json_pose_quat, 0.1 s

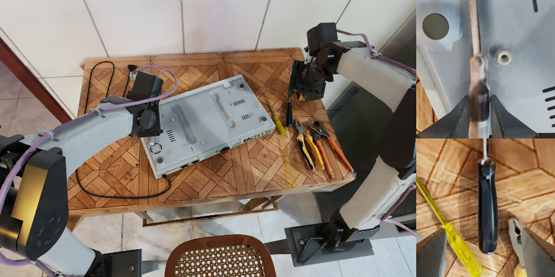R 429 -321 96, 40 -14 -91, -32 -95 1, 54. L 367 161 58, 50 0 -87, -1 -100 0, 14. Camera 2 66 694, 45 -11 -89, -13 -99 5
{"right": {"position": [0.429, -0.321, 0.096], "rotation": [0.038, 0.963, -0.160, 0.212], "gripper": 0.054}, "left": {"position": [0.367, 0.161, 0.058], "rotation": [0.001, 0.967, -0.005, 0.256], "gripper": 0.014}}

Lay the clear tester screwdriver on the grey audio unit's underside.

{"right": {"position": [0.427, -0.321, 0.094], "rotation": [0.037, 0.964, -0.158, 0.209]}, "left": {"rotation": [0.000, 0.966, -0.004, 0.257], "gripper": 0.000}}
